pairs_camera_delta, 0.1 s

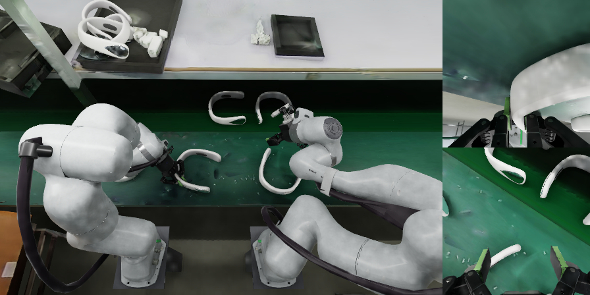R 237 -56 1080, -32 0 95, 80 -54 27, 87. L -183 158 1135, 47 69 56, 62 -70 35, 19. Camera 1116, 0 -46 -89

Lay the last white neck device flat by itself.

R: rotation rx=+0.0 ry=+0.1 rz=+0.0 grip=+1 | L: position x=+0 y=-5 z=-10 rotation rx=-1.3 ry=-0.3 rz=+0.2 grip=-19
